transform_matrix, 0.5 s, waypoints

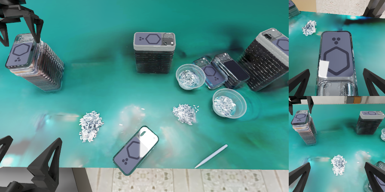R 429 25 234, 45 77 -45, 86 -50 1, 98. L 417 398 188, -24 -68 -69, -94 34 0, 95. Camera 606 -110 512, 20 40 -90, 89 -46 -1
right matrix: 0.220 0.864 0.453 0.429 0.392 -0.504 0.770 0.025 0.893 0.008 -0.450 0.234; gripper: 0.098
left matrix: -0.237 -0.942 -0.240 0.417 -0.653 0.337 -0.678 0.398 0.719 -0.004 -0.695 0.188; gripper: 0.095

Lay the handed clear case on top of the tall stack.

right matrix: 0.224 0.863 0.454 0.428 0.391 -0.506 0.769 0.025 0.893 0.005 -0.451 0.234; gripper: 0.100
left matrix: -0.235 -0.942 -0.239 0.418 -0.660 0.335 -0.672 0.402 0.713 0.000 -0.701 0.208; gripper: 0.100
